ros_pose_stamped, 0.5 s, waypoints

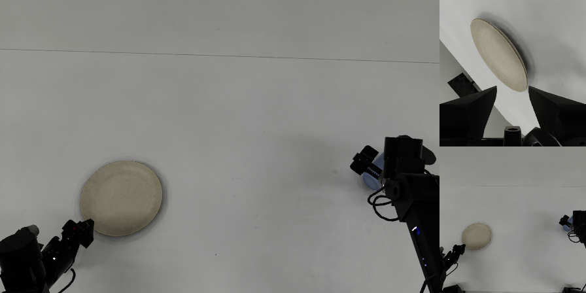R 370 -357 87, 52 -26 -81, 59 79 13, 88. L 237 290 62, 78 -21 -59, -38 60 -70, 47. Camera -34 6 883, 51 1 -86, 3 -100 1
right_pose: {position: {x: 0.3701, y: -0.3570, z: 0.0866}, orientation: {x: 0.319, y: 0.897, z: -0.036, w: 0.304}}
right_gripper: {position: 0.0878}
left_pose: {position: {x: 0.2374, y: 0.2900, z: 0.0620}, orientation: {x: -0.349, y: 0.822, z: -0.278, w: 0.355}}
left_gripper: {position: 0.0467}

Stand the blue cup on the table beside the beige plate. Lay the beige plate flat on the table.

right_pose: {position: {x: 0.4164, y: -0.3830, z: 0.0888}, orientation: {x: 0.424, y: 0.896, z: -0.064, w: 0.120}}
left_pose: {position: {x: 0.2380, y: 0.2940, z: 0.0440}, orientation: {x: -0.452, y: 0.805, z: -0.339, w: 0.180}}
left_gripper: {position: 0.0397}
